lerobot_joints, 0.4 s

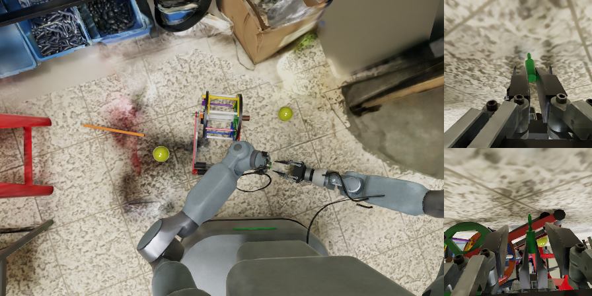R joints -19 40 -95 77 -139 -36 1, 260 -124 67, 22 81 -55, -97 26 0, 38. L joints 55 -74 15 -85 -147 -15 -64, 263 -94 83, -13 -55 -83, 97 -25 1, 9. Camera 293 200 1105, 5 -9 -100, -1 -100 9
{"right_j1.pos": -18.5, "right_j2.pos": 40.2, "right_j3.pos": -95.1, "right_j4.pos": 76.9, "right_j5.pos": -139.1, "right_j6.pos": -35.8, "right_j7.pos": 1.0, "right_grip.pos": 38, "left_j1.pos": 55.1, "left_j2.pos": -74.0, "left_j3.pos": 15.0, "left_j4.pos": -85.1, "left_j5.pos": -146.6, "left_j6.pos": -15.3, "left_j7.pos": -63.9, "left_grip.pos": 9}

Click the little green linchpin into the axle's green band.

{"right_j1.pos": -20.4, "right_j2.pos": 37.7, "right_j3.pos": -91.4, "right_j4.pos": 78.0, "right_j5.pos": -140.3, "right_j6.pos": -34.6, "right_j7.pos": 3.4, "right_grip.pos": 40, "left_j1.pos": 55.1, "left_j2.pos": -74.0, "left_j3.pos": 15.0, "left_j4.pos": -85.1, "left_j5.pos": -146.6, "left_j6.pos": -15.3, "left_j7.pos": -63.9, "left_grip.pos": 0}
